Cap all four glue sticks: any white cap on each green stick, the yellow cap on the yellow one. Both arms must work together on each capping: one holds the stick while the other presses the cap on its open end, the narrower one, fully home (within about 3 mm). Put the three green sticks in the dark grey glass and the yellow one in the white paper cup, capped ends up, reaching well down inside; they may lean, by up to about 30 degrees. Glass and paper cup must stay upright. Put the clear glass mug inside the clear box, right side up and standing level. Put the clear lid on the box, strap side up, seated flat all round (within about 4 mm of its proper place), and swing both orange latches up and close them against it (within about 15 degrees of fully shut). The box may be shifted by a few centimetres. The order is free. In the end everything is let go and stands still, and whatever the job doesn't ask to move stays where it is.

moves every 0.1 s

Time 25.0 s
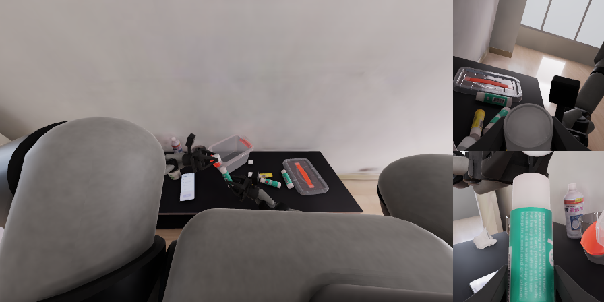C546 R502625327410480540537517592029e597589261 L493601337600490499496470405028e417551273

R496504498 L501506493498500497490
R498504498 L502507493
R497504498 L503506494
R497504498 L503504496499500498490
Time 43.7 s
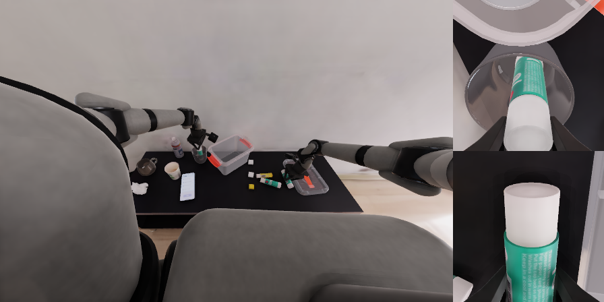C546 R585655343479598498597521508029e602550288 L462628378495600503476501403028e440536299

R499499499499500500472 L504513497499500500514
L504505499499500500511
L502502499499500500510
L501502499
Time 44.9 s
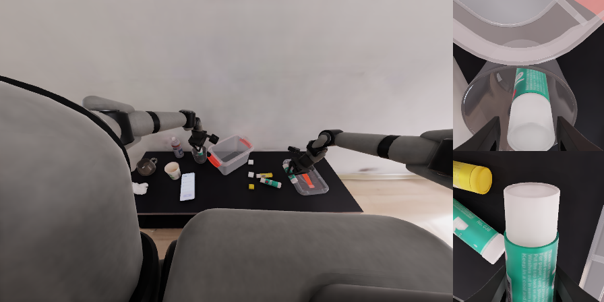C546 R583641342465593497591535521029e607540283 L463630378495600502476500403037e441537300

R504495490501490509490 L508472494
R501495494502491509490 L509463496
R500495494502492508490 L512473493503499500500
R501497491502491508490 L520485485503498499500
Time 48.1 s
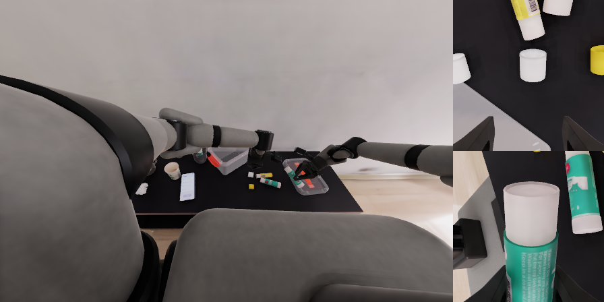C546 R580630330425561474532568566029e612539276 L535631350502599512480512403044e467548308

L500520502
L503516500
L504511501
L502509502
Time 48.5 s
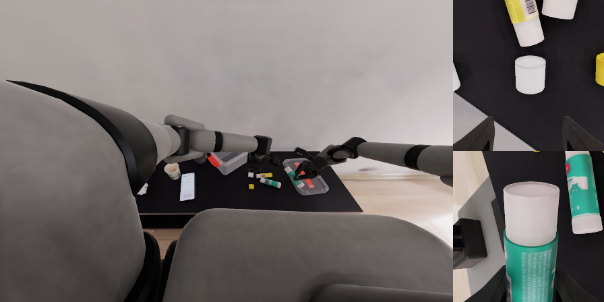C546 R580630330425561474532568566029e612539276 L535637350501599511480511403044e468551308

L502508502
L501508502
L502507502
L502506502
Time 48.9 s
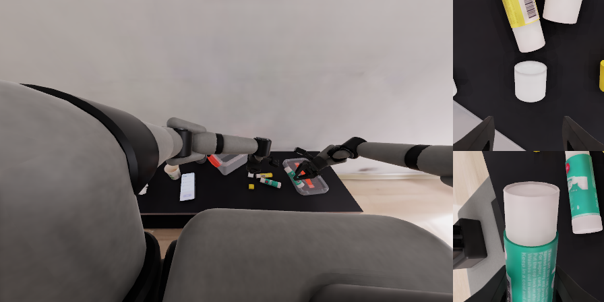C546 R580630330425561474532568566029e612539276 L535639350501599511480511403044e469553308

L501506502
L501505502
L500503502
L501501501e498505499
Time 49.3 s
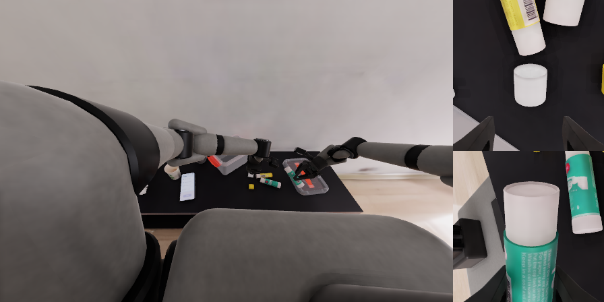C546 R580630330425561474532568566029e612539276 L535641351501599512480512403044e469554308

L501501501
L500503498
hold
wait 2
L500515502
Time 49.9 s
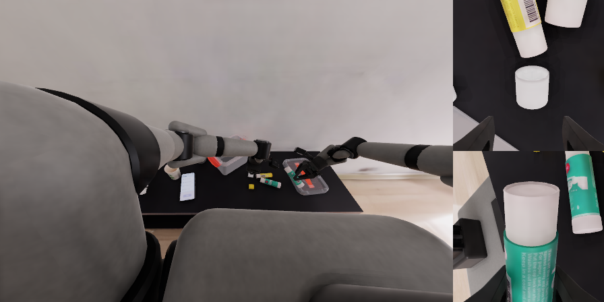C546 R580630330425561474532568566029e612539276 L536642351501599512479512403044e469556307

L500530502500499499500
L501528500
L504520499
L506515504
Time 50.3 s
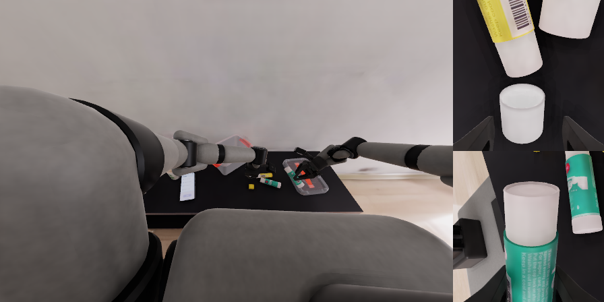C546 R580630330425561474532568566029e612539276 L535652351501599511481511403044e471561306

L505511503
L503509500
L503503502502501500460
L503501502502500500460
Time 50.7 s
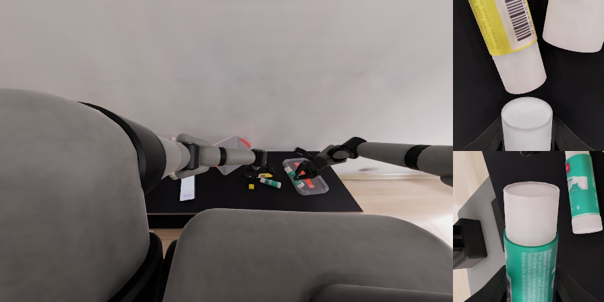C546 R580630330425561474532568566029e612539276 L535655351502599511481512403029e472563305

L503500501501500500471
L502500501501501500474
L501500502501501500474
L501499502501500500474
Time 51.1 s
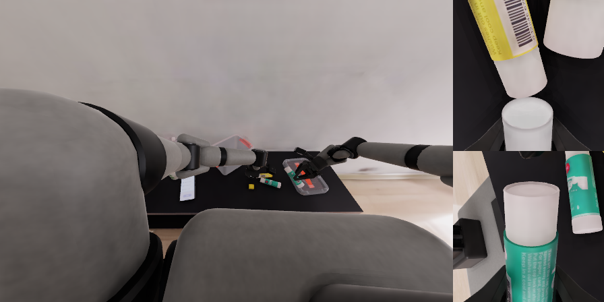C546 R580630330425561474532568566029e612539276 L536655351502599512480512403027e472563305

L500485500
L500470499501501500490
L499460499
L495473500
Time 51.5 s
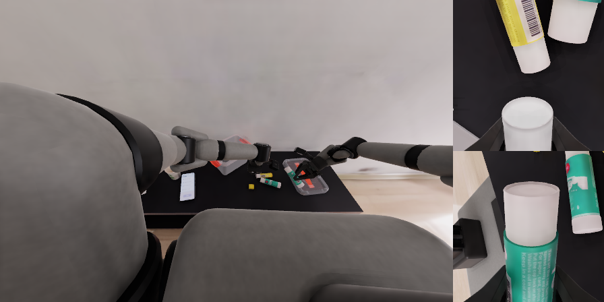C546 R580630330425561474532568566029e612539276 L537644351503599514479515403027e470557307

L488477497505503502490
L484472494510507503490
L485475497510506503490
L482478501512506503490
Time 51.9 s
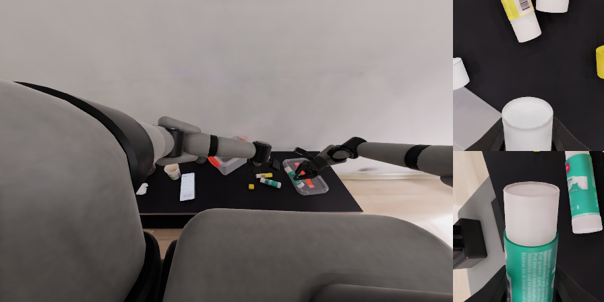C546 R580630330425561474532568566029e612539276 L533634348502597525471525407027e463551307

L480480499515509504490
L477482496516511505490
L478481500517511504490
R485498498500498503490 L480483500515509503490
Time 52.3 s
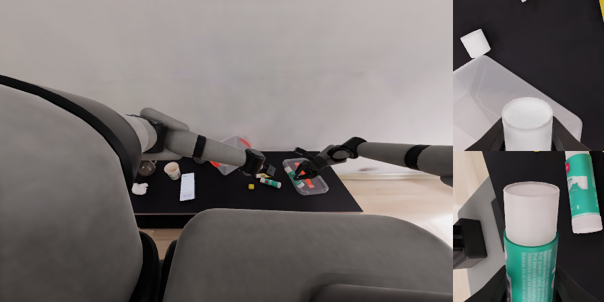C546 R580630330425561474532568566029e612539276 L526628347504589545456542421027e455544305

R470497496500496505490 L482485499513507503490
R463497495501495506490 L485486500512506503490
R460497494501495506490 L486486499511507503490
R460498494501495505490 L485486499512507503490
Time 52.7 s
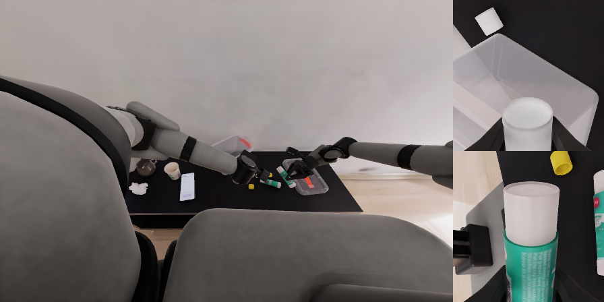C546 R568629329423556470523568569029e612540277 L521623346506581559447552434027e451540303

R462498494500495505490 L486486499511507502490
R461497494500495506490 L486487499511507502490
R460497494500495506490 L486485499512507503490
R461498493500496505490 L487487498511507503490
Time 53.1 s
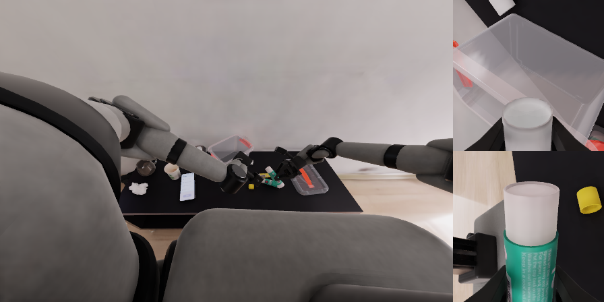C546 R554627328421551465513569572029e610542279 L516619344511571570438560449027e447535300

R461498493500496505490 L487485499511507502490
R461498492500495505490 L486485499512507502490
R462497493500495505490 L486487498511506503490
R460497492500495506490 L487486498511507503490
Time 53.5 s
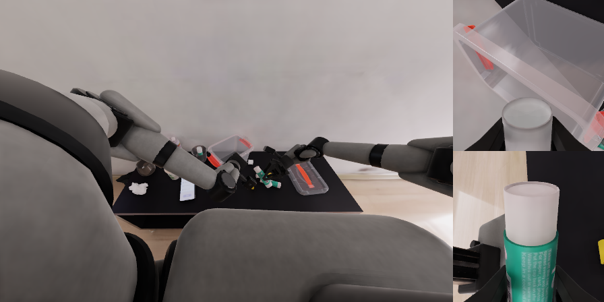C546 R540625327421547461504568574029e607544282 L511614343517560578432564465027e444531298

R460498492500495506490 L487484498512507502490
R461498491499495505490 L486486498511506502490
R462497492500495505490 L488488497510506502490
R466497493500496505490e492514506 L490488498510506502490
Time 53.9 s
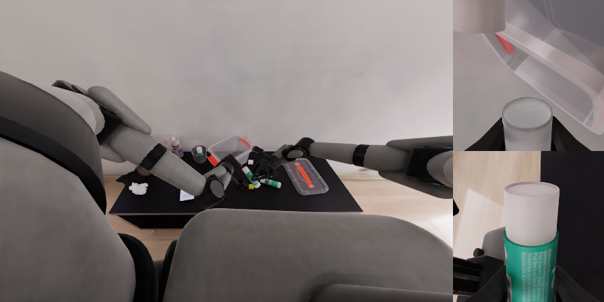C546 R527624325420541456494567574029e604548286 L507609342524548584428567482027e442528296

R471498493499497504490e493514505 L491490498509505502490e491498493
R477499495500497502490 L492492499507504501490e491500493
R483500497500498501490 L491497499504501501490
R489499499 L496503495502501501490
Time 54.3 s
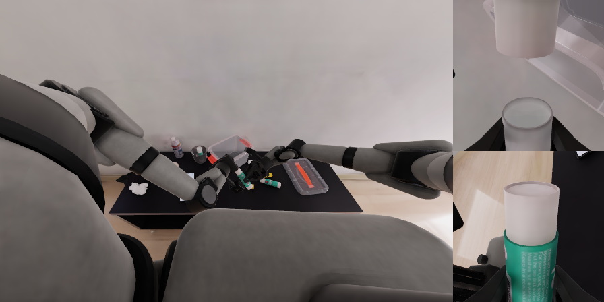C546 R519624323420538453489567573029e602552287 L505606341528541587426567492027e440528294

R495500500 L502503495
R497500500 L504505494501501501490
R497500500 L505504495502502501490
R497499500 L504504496e498511500
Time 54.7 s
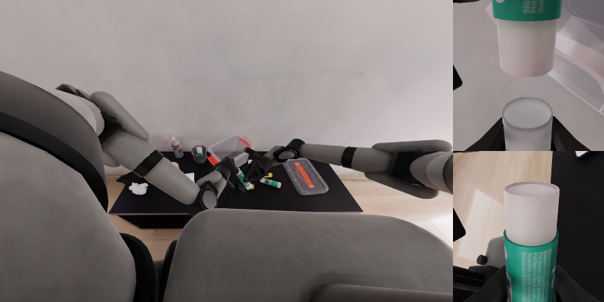C546 R519624324420539453489567573029e601552287 L507607339530538587426567496027e441530295

R498499500 L503504496e495511498
L498507495499499500490
L498505497501499500490
L498504499
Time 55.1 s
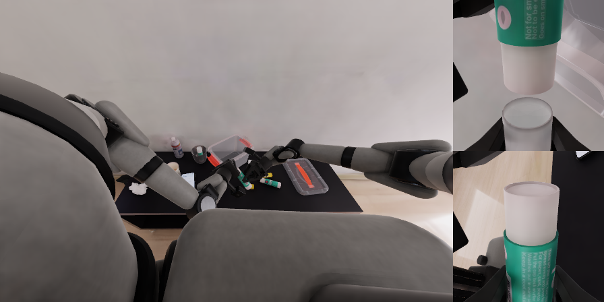C546 R518624324420538453489567573029e601552287 L507609338530537588426567497027e441533295

L500503499
L500501498
hold
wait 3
L500502500
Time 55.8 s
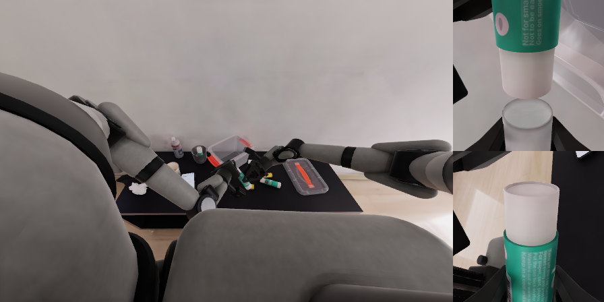C546 R518624324420539453489567573029e601552287 L507609337530537588426567497027e441534296

L501503499
L505506497
L506508495
L505506496
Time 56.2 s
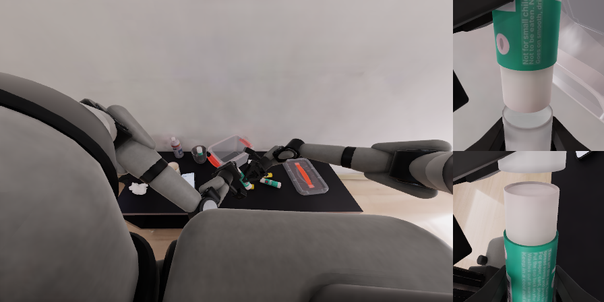C546 R518624324420539453489567573029e601552287 L509610336530537588426567497027e443536297

L504505497e497509498
L503505498e495509497
L502506496
L502505497
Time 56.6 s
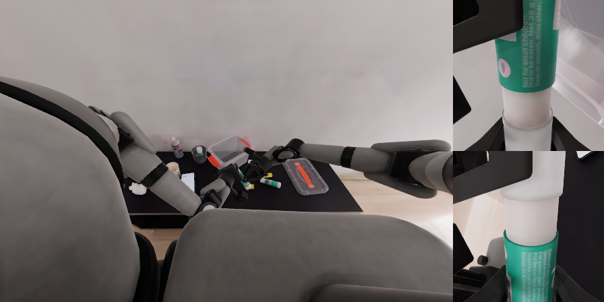C546 R518624323421538453489567573029e601552288 L510612335530537588426567497027e442539296

L503505498
L504505498
L503504498e496507497
L501502499e494505496
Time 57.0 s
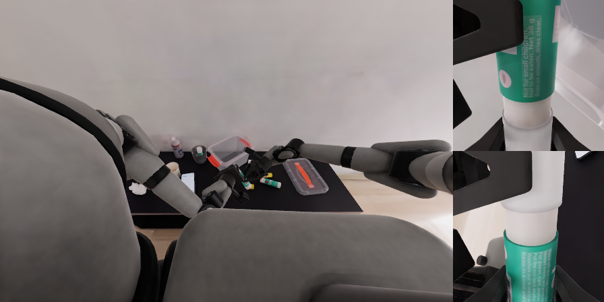C546 R518624324420539453489567574029e601552288 L510613335530536588425567498027e443541297

L500503498
L500503499
L500503499
L500503499
L500503499
L500503499
L500502499
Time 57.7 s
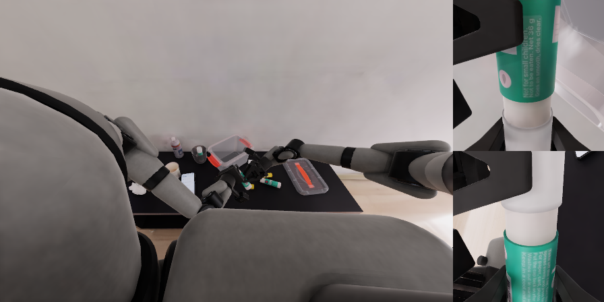C546 R518624323420538453490567573029e601552287 L511613335530537588425567497027e442542297

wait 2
L502503498
L504506496
L506506495
L507506495e499511499
L505504496e495511496
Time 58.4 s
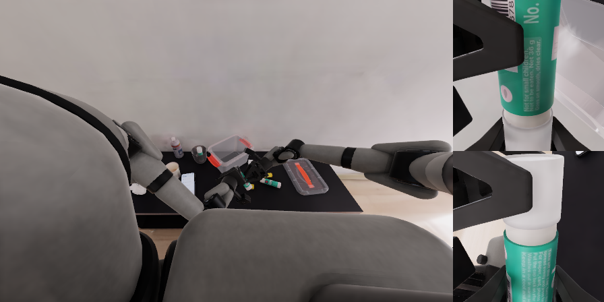C546 R519625323421539453490567573029e601552287 L512615333529537588426567497027e443544297

R498499501 L503503496499501500514
R498498501 L502502498499501500514
R498498501 L502501498500501500512
L500498501
